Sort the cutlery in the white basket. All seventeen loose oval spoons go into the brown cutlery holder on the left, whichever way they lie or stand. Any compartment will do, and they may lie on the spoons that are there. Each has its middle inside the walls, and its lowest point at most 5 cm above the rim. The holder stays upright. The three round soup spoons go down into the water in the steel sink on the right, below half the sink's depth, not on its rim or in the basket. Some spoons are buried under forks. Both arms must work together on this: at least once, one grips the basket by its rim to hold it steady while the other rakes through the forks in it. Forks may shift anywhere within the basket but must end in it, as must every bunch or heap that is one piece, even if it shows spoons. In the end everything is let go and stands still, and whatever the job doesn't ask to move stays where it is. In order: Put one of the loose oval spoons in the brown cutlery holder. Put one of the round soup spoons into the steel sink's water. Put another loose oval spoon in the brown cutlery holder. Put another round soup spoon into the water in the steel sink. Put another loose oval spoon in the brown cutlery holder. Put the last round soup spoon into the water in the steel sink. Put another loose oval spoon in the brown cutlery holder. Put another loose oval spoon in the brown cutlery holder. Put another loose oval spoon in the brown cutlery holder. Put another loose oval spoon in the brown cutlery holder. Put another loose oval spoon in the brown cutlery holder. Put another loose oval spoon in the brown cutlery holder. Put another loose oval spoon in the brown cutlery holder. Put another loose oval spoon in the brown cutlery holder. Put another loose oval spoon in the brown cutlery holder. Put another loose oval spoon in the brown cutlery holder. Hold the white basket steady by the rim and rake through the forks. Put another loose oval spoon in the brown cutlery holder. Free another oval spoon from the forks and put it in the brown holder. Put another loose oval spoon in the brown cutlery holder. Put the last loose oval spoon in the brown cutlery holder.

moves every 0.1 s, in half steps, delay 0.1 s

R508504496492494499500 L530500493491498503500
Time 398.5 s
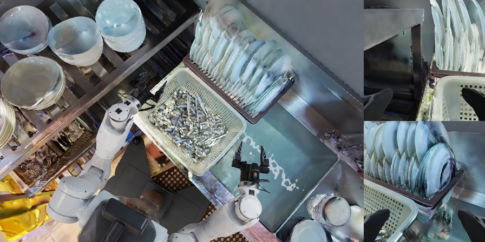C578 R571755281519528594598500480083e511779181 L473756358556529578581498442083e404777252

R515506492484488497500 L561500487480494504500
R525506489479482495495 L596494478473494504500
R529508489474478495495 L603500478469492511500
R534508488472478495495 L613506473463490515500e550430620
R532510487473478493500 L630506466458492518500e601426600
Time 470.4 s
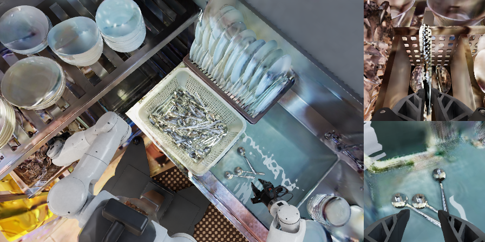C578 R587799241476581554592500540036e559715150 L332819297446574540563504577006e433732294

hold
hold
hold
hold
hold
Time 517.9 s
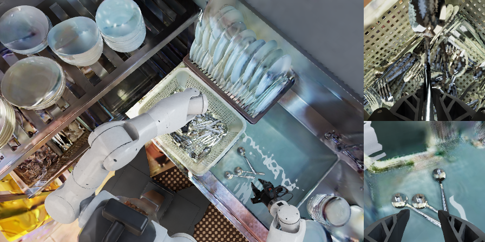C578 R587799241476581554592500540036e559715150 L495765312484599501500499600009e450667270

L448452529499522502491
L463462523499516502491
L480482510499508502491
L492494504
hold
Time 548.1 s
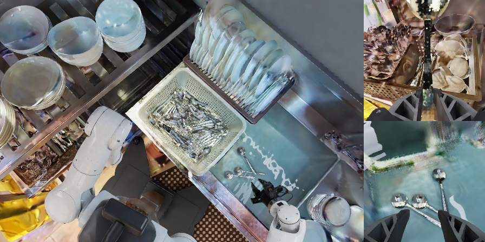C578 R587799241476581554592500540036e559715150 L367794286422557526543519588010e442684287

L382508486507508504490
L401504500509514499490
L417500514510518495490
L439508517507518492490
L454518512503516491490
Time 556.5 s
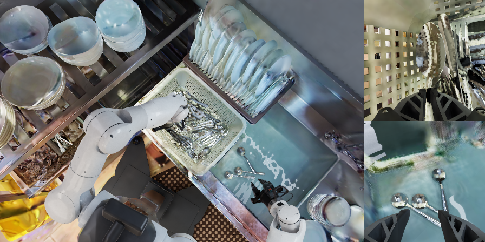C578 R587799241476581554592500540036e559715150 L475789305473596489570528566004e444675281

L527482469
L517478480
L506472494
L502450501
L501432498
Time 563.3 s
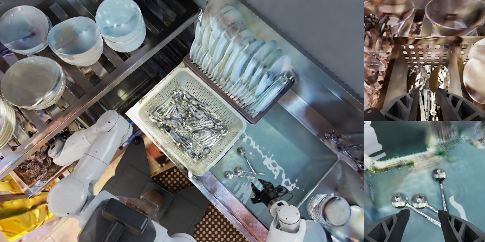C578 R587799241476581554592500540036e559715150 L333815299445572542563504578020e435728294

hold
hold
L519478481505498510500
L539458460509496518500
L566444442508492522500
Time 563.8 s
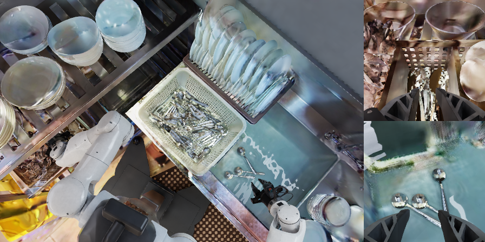C578 R587799241476581554592500540036e559715150 L337811296440567544562504578020e441724291

L574432436508488526500
L595444456504488518505
L609454478498488512505
L618464506496494505509e536358457
L621470518496496499506e505356468
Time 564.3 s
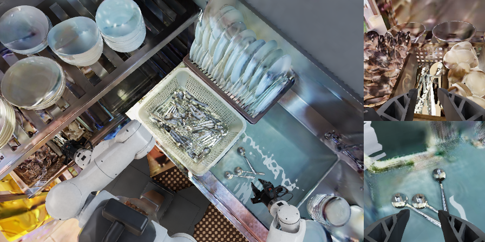C578 R587799241476581554592500540036e559715150 L359798287426555539553512584026e459706280

L619472521496496492508
L620470526497502491505
L620462526498502489506e469384456
L619458523496502486500e445386469
L617452523496500482500
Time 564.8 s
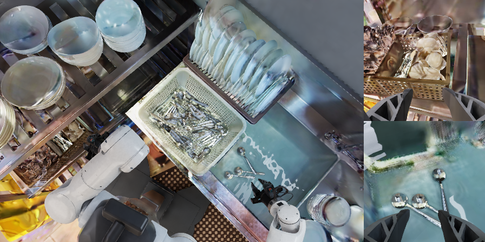C578 R587799241476581554592500540036e559715150 L392789292430563534553513584038e455672267

L615446522496500482500
L611442521494498479500e425418464
L611440521493498477500e416428474
L610436518493498477500
L612436519493500477500
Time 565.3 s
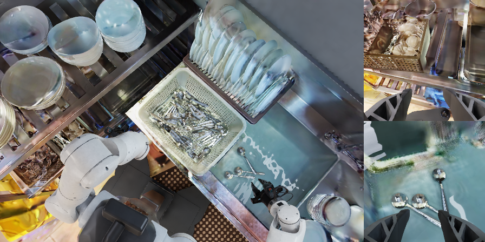C578 R587799241476581554592500540036e559715150 L420774295442576528553510584038e440652258

L613442521493500477500
L616446524493500477500e465484497
L621462530493500477500e483500520
L624476533493500477500
L621496536492500480500
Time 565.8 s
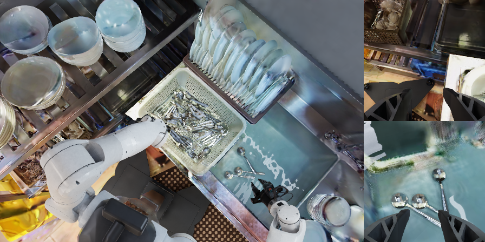C578 R587799241476581554592500540036e559715150 L446763301457587522555506584038e434648255

L621510541493500483500
L619526542494500485500
L616534543494500485500
L614538545494498485500e538570561
L613538547494498485500e537578559
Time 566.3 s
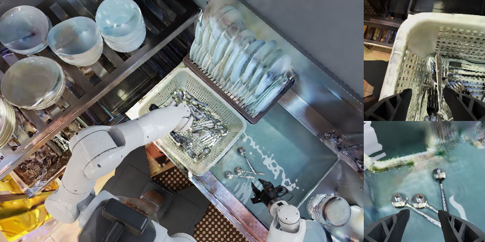C578 R587799241476581554592500540036e559715150 L476768311469594517555504583038e444660266

L616538543493498483500
L616538545494500485500
L605534544496500486500
L598530541498498487500
L575522534499498491500
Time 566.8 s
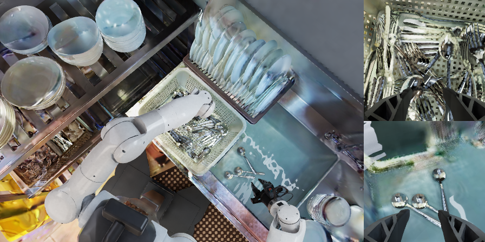C578 R587799241476581554592500540036e559715150 L504778322481597511555502583038e456683276

L559518524499500491500e527596507
L533506515e511554506
L514502503
hold
hold
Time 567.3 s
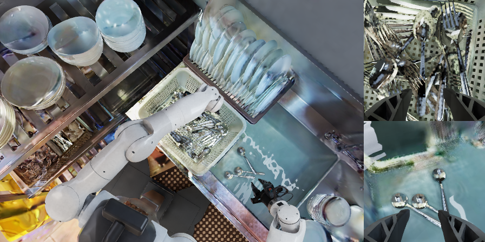C578 R587799241476581554592500540036e559715150 L513781326485598510555499584038e460697278

hold
L480514508498502499477
L459528522497502497477
L445534526495502496487
L446534522495504496500
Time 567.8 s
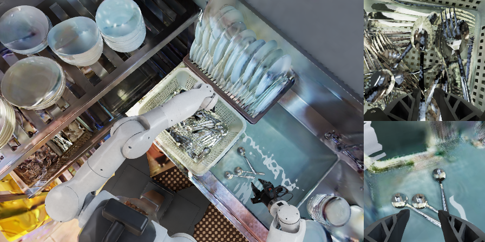C578 R587799241476581554592500540036e559715150 L507785330488599510556499583016e457696281

L457544515494504498500
L467552510
L482546504
L489530502e490516511
L497516503e490510509
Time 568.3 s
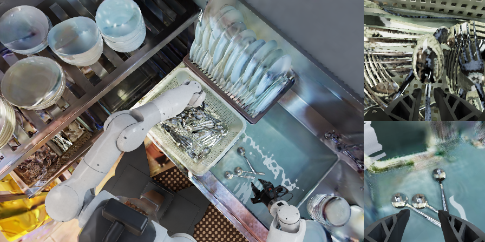C578 R587799241476581554592500540036e559715150 L500795333488599508558501581016e452697286

L500510500
L500506500501500498484
L499502502501500498484
L498500499500500500495
L498500499500500500495
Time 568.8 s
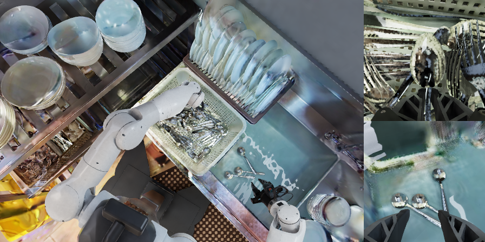C578 R587799241476581554592500540036e559715150 L500797333489599508558500581006e451698287

L498500499500500500495
L498482499
L500464500
L508462513
L515472524
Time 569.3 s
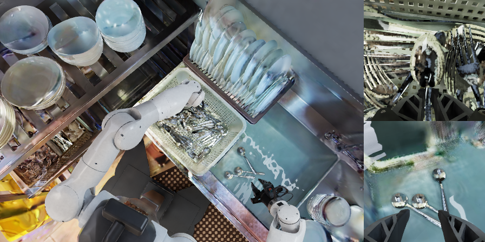C578 R587799241476581554592500540036e559715150 L500792334489599508558500581006e450696286

L513474519
L506472508
L501450503
L500430500
L485410495
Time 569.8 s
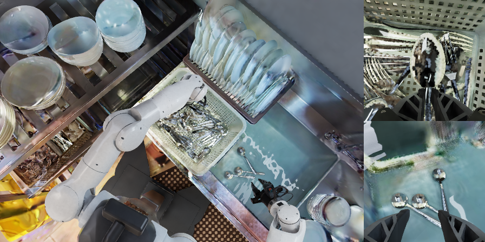C578 R587799241476581554592500540036e559715150 L502783336489599508558500581006e451694285

L465400490501502503495
L450410485
L446426480501504503495
L451448483
L465460486501502503495
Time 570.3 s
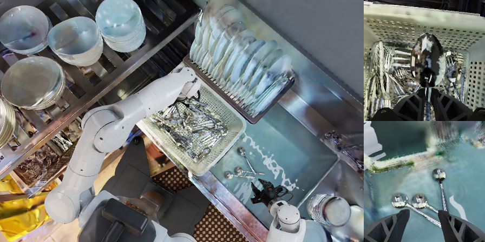C578 R587799241476581554592500540036e559715150 L491759334488599510560499580006e442674283

L480482489
L493492496
L498500499
hold
hold
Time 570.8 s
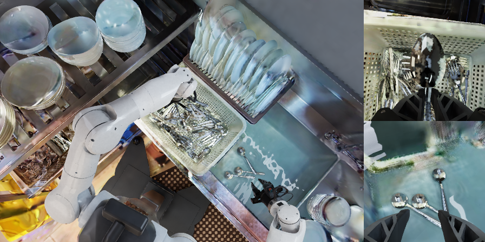C578 R587799241476581554592500540036e559715150 L489757332487599510560500580006e437667280

L472498478503502505495
L443496456505502510495
L415494431508504515495
L403494419509506518495
L397496412509506518495
L396496414509504518495
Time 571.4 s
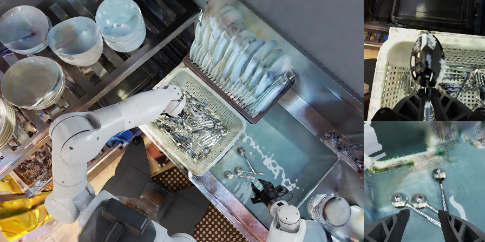C578 R587799241476581554592500540036e559715150 L469755317476595519563500578006e428655271

L392506419510504520495
L390514425509502522495
L387528434509500524495
L385538446509498522495
L383552458509496524495
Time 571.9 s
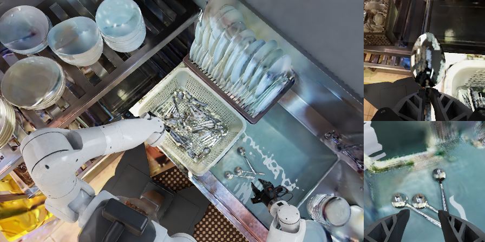C578 R587799241476581554592500540036e559715150 L441760301460587529563504577006e422647262

L384560467509496524495e535508503
L386568474508494526495e557520513
L385568478510494527495
L387570479508494526495
L386568476506494525495e573568552
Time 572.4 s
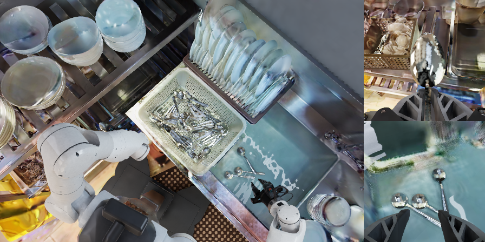C578 R587799241476581554592500540036e559715150 L414777296441573535558508581005e431655268

L382558475512494527495e585578541
L377544476515496530495
L373524470518498534495
L371508469522500535495e600628510
L374486468526502536495e602636490
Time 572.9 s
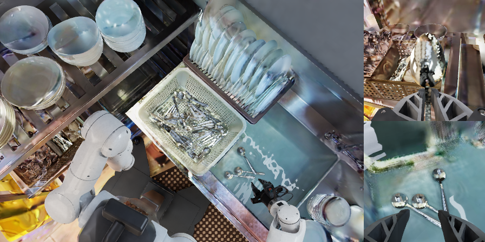C578 R587799241476581554592500540036e559715150 L386787291426553541553508585005e446676279

L382472473528506537495
L386464470526506536495
L389462471526506534495e508658509
L399472491523512525495e466644531
L403482505517516518495
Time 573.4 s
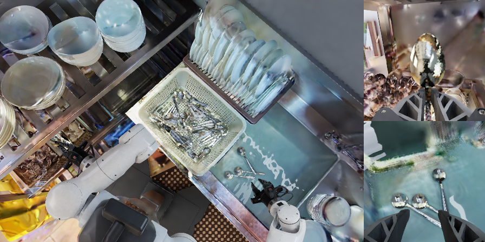C578 R587799241476581554592500540036e559715150 L354780285418514556557501582005e459716279

L418490523509520510495
L430498531505522504495e435586523
L446510530499516497495e442554523
L456522523492510493495
L475532519487504487495
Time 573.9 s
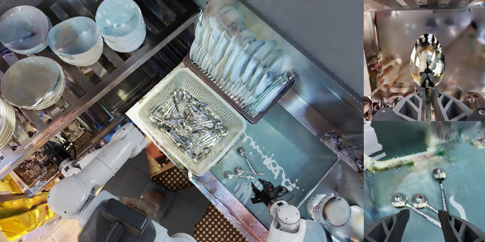C578 R587799241476581554592500540036e559715150 L338782292428513568569500572005e447736284

L482538511484498484495
L485546512480496478495
L483552513479494476495
L482552515478494478495
L484554516478494478495
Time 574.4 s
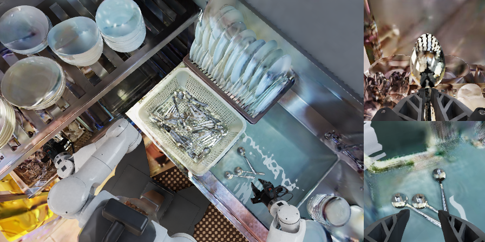C578 R587799241476581554592500540036e559715150 L334796294431541560567502575005e442735288

L484544516482496479495
L487538514485496482495
L486532510486496487495
L492528512489498488495
L490522509491498489495
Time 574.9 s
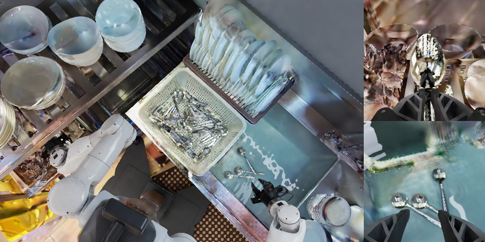C578 R587799241476581554592500540036e559715150 L331807296438560550564503577005e438733292

L492520510491498490495
L493516508492498493495e493504502
L495516509496498492495
L494514504496498494495
L492510504495500496495
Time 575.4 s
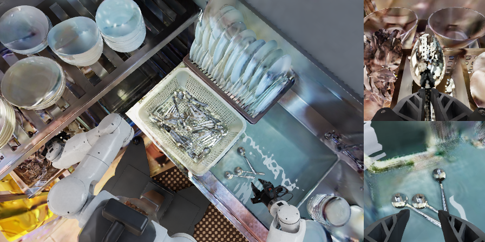C578 R587799241476581554592500540036e559715150 L330812298442568545563503577005e435733293

L495504503
L496500501
hold
hold
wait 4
L499498502500500500516
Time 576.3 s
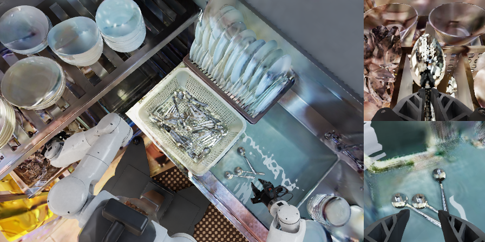C578 R587799241476581554592500540036e559715150 L329813298443569544563504577005e434733293

L499498502500500500516
L500500500500500500512
hold
hold
hold
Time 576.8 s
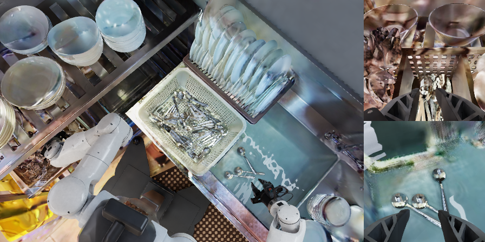C578 R587799241476581554592500540036e559715150 L329813298443569544563504577020e435733292

hold
L525484483504496506500
L550468464506494513500
L577456448504492518500
L587446441506490521500
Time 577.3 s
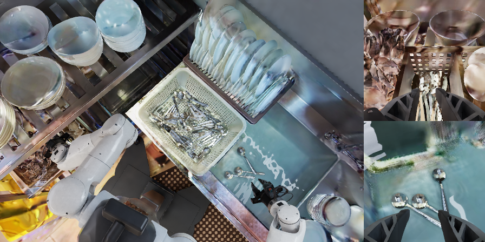C578 R587799241476581554592500540036e559715150 L338807293435562544560506580020e444725289

L603450459503490516505
L610456474498488512505e570372454
L618464502496492505508e543354460
L621470516496494499506
L621472524497500495508
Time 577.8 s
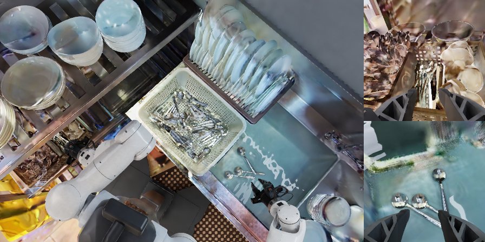C578 R587799241476581554592500540036e559715150 L366796287425556536551513585029e460698276

L621470524496504494505e495382452
L619464523494508492506e470378463
L620462526496508488500
L615454522492512487500
L614448524490514486500e441398457
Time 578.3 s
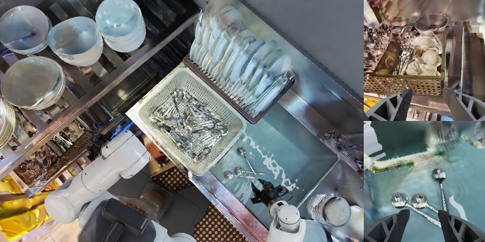C578 R587799241476581554592500540036e559715150 L396787292432564536557515581037e456670262

L609442520491516484500e421402465
L611440521489518482500
L608438517487520483500
L607436519489518482500e422444467
L609438520487518481500e422456486
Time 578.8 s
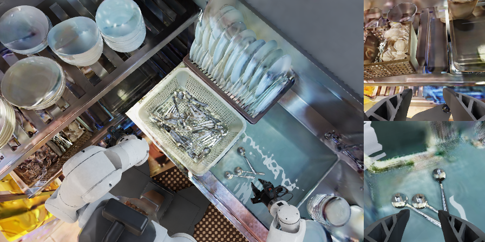C578 R587799241476581554592500540036e559715150 L421773296446575537570516570037e443651251

L613444521487520481500
L616458524487520481500
L621472528487520481500
L622494533487518483500
L622512533487518483500e517526556
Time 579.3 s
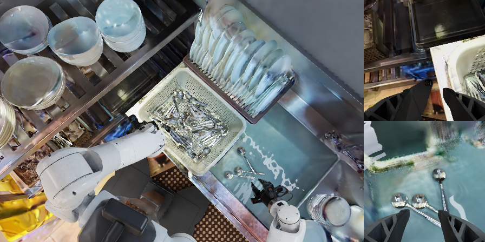C578 R587799241476581554592500540036e559715150 L453763302468588534584511553037e434647252

L617530535488516485500e526538566
L612540536488514485500
L611546535490516486500
L611548535490516486500
L601546532489514488500
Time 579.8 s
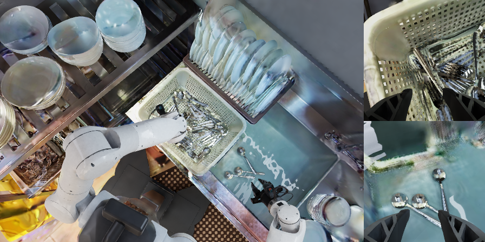C578 R587799241476581554592500540036e559715150 L482774311484595527592504539037e442659266

L592540533491512489500
L571530526494508492500e519556542
L554524520496506494500e511548535
L531512508
L510502501
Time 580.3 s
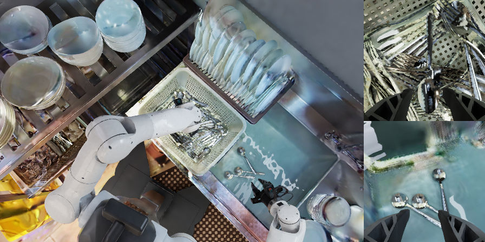C578 R587799241476581554592500540036e559715150 L498781316492597522594500533037e448670275

L503498499
hold
hold
L494512519504502501478
L487524540508504503479
L481532549508504503488
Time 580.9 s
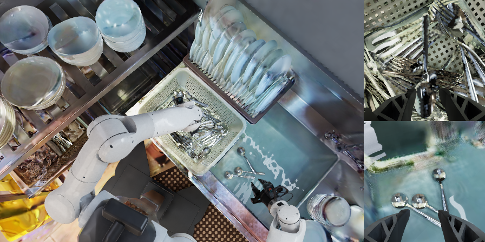C578 R587799241476581554592500540037e559715150 L497783320492597525595500532017e448673277

L482532547508504503500
L485540539
L487546532e497540528
L493538521e495534526
L497528509
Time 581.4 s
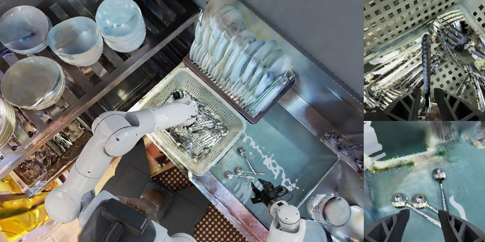C578 R587799241476581554592500540037e559715150 L494793330491596528595500530016e449680281

L501516504
L499510504
L499504504502500501483
L499502502502500501483
L500502500502502501494
